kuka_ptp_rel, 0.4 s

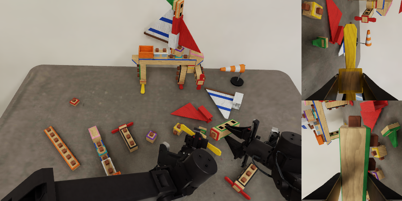R joints -10 73 29 21 -44 86, 354 -242 152, 76 57 -32, -40 1 -92, 32. L joints -67 110 75 8 -39 -113, 313 -137 171, 85 -37 -38, 39 -8 92, 31. Camera 6 11 716, 65 0 -76, 2 -100 1

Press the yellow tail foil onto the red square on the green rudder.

R: PTP_REL {A1 1.53, A2 0.10, A3 -1.15, A4 1.11, A5 0.83, A6 1.37}
R: GRIP(0.0)
L: PTP_REL {A1 -0.35, A2 1.59, A3 1.85, A4 0.01, A5 -0.26, A6 -0.78}
L: GRIP(0.0)
